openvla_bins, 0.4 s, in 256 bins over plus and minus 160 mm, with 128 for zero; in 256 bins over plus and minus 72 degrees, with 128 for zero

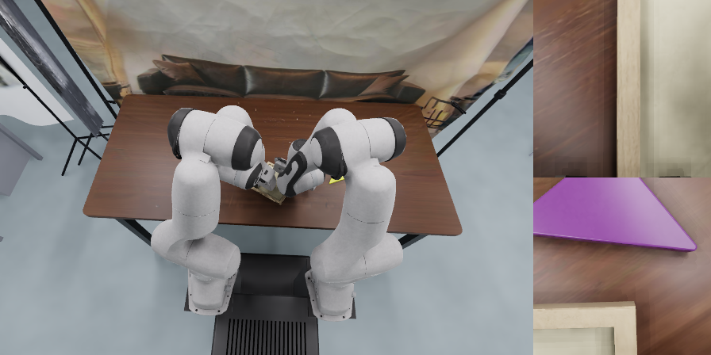R 120 19 1258, -2 48 88, 85 47 -24, 34. L -56 20 1253, -3 48 88, 86 46 -22, 34. Camera 1125, 2 -48 -88

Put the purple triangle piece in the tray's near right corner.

128 125 123 128 128 128 109 128 125 123 128 128 128 107
